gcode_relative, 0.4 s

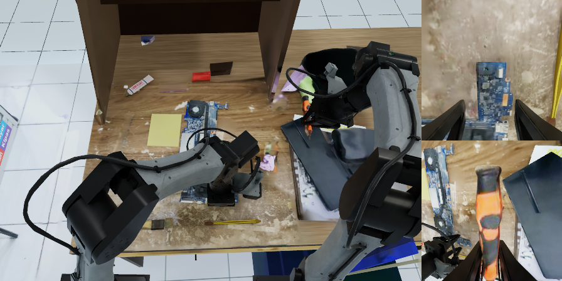R 380 -263 174, 17 40 -90, -2 -91 -41, 18. L 239 -53 24, 1 -10 -100, -100 2 -1, 54. Camera -15 -12 787, 48 -1 -88, 1 -100 1

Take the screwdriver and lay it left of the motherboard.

T1 G91 G1 X0.0 Y0.0 Z0.0 A0.0 B0.0 C0.0 S0.0
T2 G91 G1 X6.6 Y-5.6 Z24.8 A0.2 B-0.2 C0.0 S59.6
